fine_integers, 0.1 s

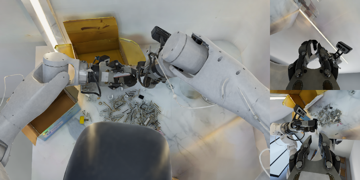R 431 -5 320, 3 42 -91, -16 -89 -42, 24. L 451 24 264, 15 -97 -18, 73 -1 69, 16. Camera 89 -36 1273, 30 5 -95, 16 -99 0
43090,-508,31969,-26977,2215,4,2366,45096,2440,26352,15749,8157,-4677,1640

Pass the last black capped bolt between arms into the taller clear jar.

43090,-507,31969,-26989,2220,5,2386,45185,2419,26663,15783,8090,-4642,0
